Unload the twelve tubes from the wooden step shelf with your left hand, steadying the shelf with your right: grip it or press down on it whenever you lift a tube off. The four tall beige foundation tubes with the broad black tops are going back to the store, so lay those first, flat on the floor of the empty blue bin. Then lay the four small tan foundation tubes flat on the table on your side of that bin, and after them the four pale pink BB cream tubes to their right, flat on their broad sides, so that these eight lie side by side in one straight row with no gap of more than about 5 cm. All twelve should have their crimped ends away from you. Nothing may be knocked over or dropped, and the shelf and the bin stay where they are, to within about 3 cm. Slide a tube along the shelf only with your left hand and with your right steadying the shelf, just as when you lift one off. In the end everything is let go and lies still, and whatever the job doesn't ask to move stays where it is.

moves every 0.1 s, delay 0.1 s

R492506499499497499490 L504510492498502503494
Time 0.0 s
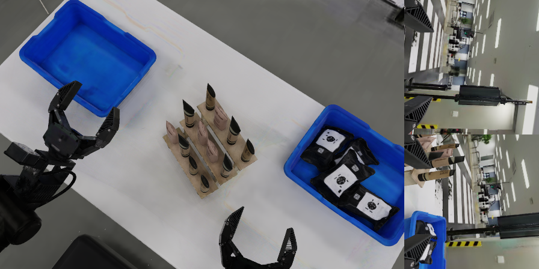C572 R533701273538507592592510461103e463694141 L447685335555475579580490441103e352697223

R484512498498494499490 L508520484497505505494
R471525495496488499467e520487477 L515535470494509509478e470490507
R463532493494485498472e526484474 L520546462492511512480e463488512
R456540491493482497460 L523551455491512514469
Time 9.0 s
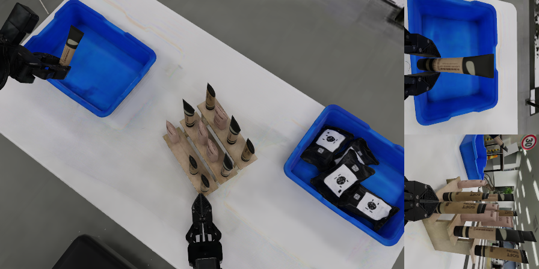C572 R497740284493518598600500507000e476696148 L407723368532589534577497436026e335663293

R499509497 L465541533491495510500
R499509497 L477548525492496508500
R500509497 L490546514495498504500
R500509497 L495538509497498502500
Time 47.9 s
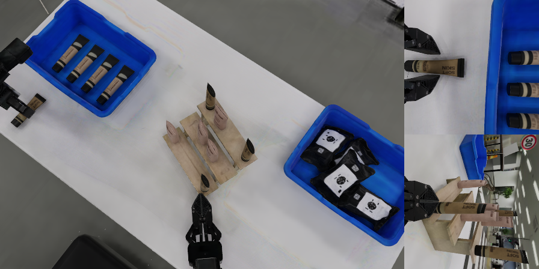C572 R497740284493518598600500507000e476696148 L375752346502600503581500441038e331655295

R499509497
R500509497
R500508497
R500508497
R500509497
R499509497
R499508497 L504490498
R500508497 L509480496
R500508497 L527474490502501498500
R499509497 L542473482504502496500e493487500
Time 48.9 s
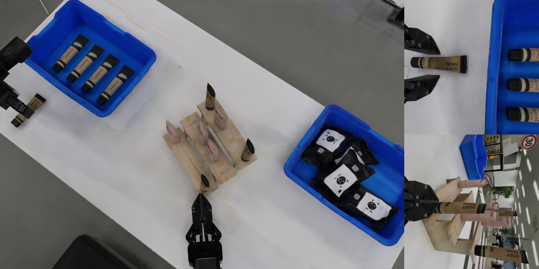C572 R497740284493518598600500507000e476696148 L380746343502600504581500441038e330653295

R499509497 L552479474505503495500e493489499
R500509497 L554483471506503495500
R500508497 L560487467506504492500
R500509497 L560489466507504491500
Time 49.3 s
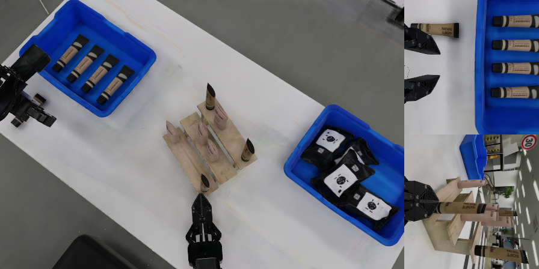C572 R497740284493518598600500507000e476696148 L401738333511599512579499439038e329653295

R499509497 L561489466509504490500
R499509497 L562489466510505488500
R500508497 L561490466512506486500
R500508497 L560490466513506485500
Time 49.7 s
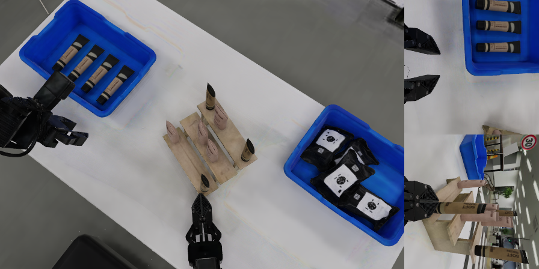C572 R497740284493518598600500507000e476696148 L426734322528592527575496434038e330660291

R500508497 L558490464513506484505
R499508497 L557490464514507483505
R499508497 L556492462514507482505
R500509497 L556493461514507482500
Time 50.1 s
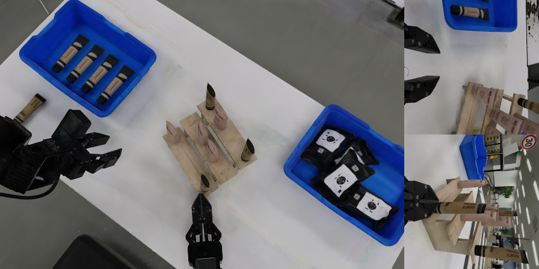C572 R497740284493518598600500507000e476696148 L449729311551574543568495427042e333673283

R500509497 L554495461514507482500
R500509497 L553496461514507482500
R499508497 L551499461514507482500e519532463
R499508497 L551501461515507483500e524530464
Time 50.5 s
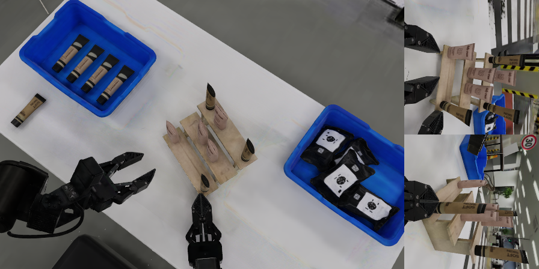C572 R497740284493518598600500507000e476696148 L471725297573545552559496420043e340687270

R500508497 L545505464513506485500
R500509497 L540505468511505487500
R499509497 L530504479508504491500
R499509497 L522503484506503493500
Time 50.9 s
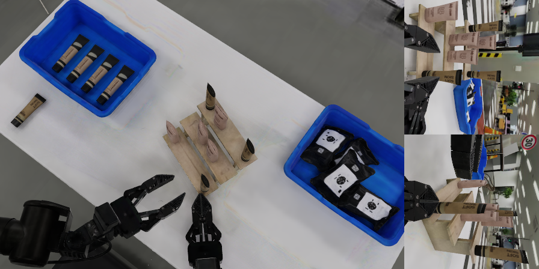C572 R497740284493518598600500507000e476696148 L488725285583521552553499415043e349695261

R500509497 L511501494504501496500
R500509497 L504503496
R500509497
R499508497
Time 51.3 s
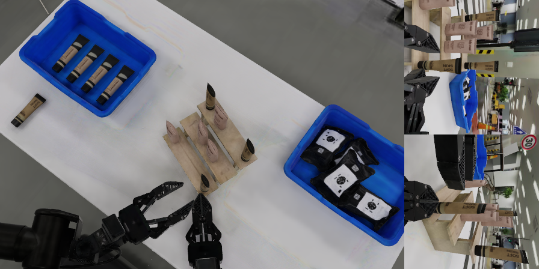C572 R497740284493518598600500507000e476696148 L490726283584517552552500415043e353697259

R499508497
R500508497
R500508497
R500509497
R499509497
R499509497 L508503505
R500509497 L515506510
R500509497 L519508514
R500509497 L520509515
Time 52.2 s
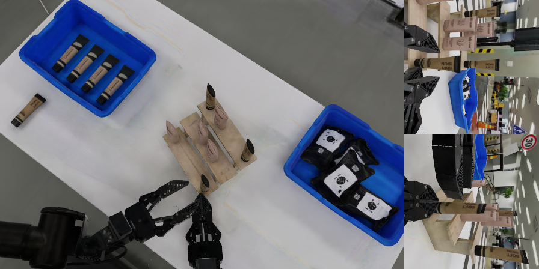C572 R497740284493518598600500507000e476696148 L495728286584517551552500414043e357698259

R500508497 L515507513
R499508497 L510504510
R499508497 L505503506500500501494
R500508497 L503501504500500500494
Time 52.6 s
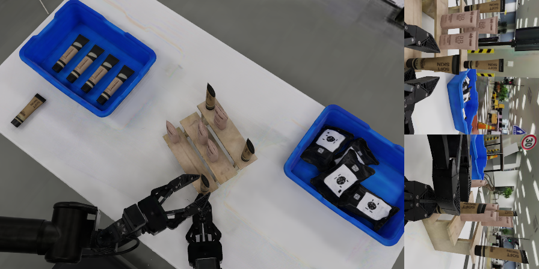C572 R497740284493518598600500507000e476696148 L500730289584517551552500414043e362699259

R500508497 L501500503500500500488
R500509497 L500500502500499500488
R500509497 L500499502500499500488
R499509497 L499499501500500500488
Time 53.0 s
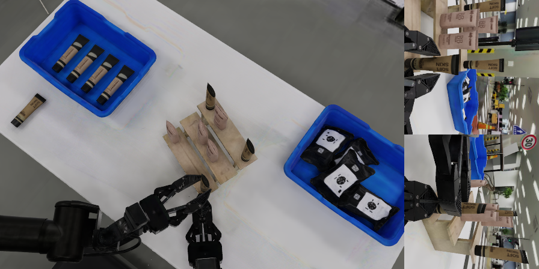C572 R497740284493518598600500507000e476696148 L501730289584517551552500415029e362699260

R499509497 L499492501500500500488
R500509497 L499483501499500500488
R500508497 L500485500499500500494
R500508497 L500492501500500499494
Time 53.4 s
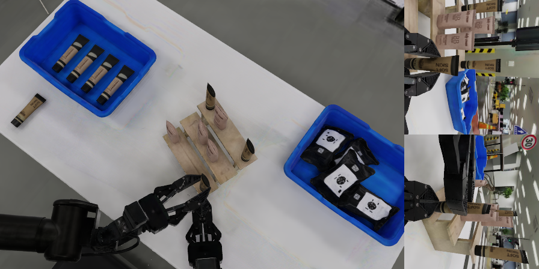C572 R497740284493518598600500507000e476696148 L500726289584518551552500414027e362699260

R499508497 L500498501500499500494
R500508497 L500499501500499500504
R500508497
R499508497 L501498500
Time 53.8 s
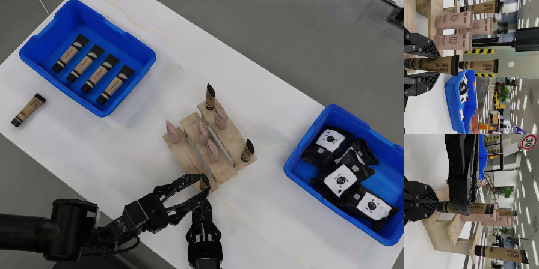C572 R497740284493518598600500507000e476696148 L500726289584518551552500415027e362699260

R499508497
R500509497
R500509497
R500509497
R499509497 L490500504498499503500
R500509497 L479501509495498506500
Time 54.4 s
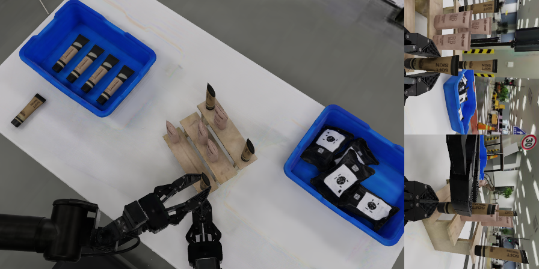C572 R497740284493518598600500507000e476696148 L499726290583520552553499415027e359698261

R500508497 L464500515490497511500
R500508497 L454500519486496514500
R499508497 L448496523485494515500
R499509497 L445497524484494517500
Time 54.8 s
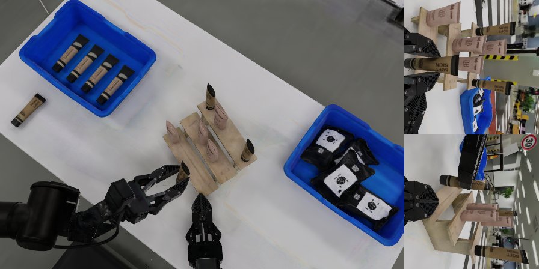C572 R497740284493518598600500507000e476696148 L482728297573546550559495419027e350694266

R500509497 L445498524484494518500
R500509497 L445498528485494518500e492491511
R500509497 L445500528485494517500e497492513
R500508497 L444501530485493517500
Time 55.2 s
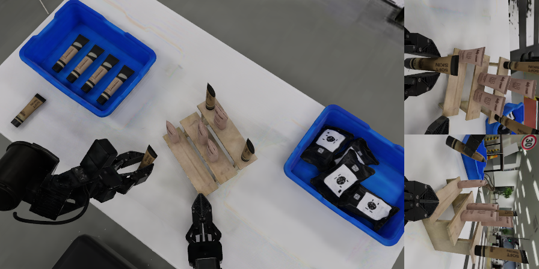C572 R497740284493518598600500507000e476696148 L459730305553575539566492425027e345688273

R499508497 L442505531485493518500
R499508497 L442505532486493518500
R500508497 L440507532487494517500
R500508497 L440508531487494515500e480457534
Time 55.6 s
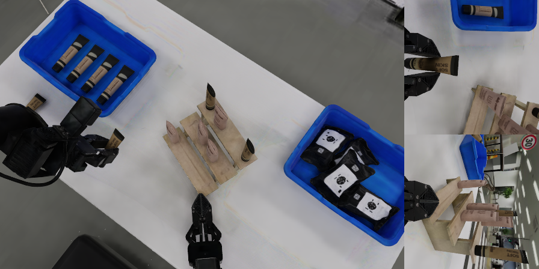C572 R497740284493518598600500507000e476696148 L436732315529593524574494433027e342679284

R500509497 L437510530488494514500e477453529
R499509497 L435511529490495513500
R499509497 L436513527491497511500
R500509497 L437514527492497509500
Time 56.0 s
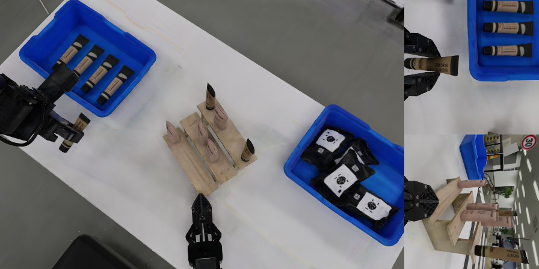C572 R497740284493518598600500507000e476696148 L411736327512599510578497438027e335665292

R500509497 L442517525494497507500e490477507
R500509497 L447520524496497506500e493482506
R499509497 L460521517497498505500
R499508497 L474522511498499503500
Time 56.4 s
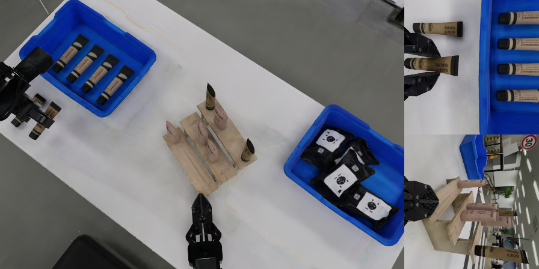C572 R497740284493518598600500507000e476696148 L390744336503600504580501440027e332659295

R500508497 L487519506
R500508497 L492516503e500496503
R500508497 L497512501499500500514e500492504
R500509497 L496509501499500501513
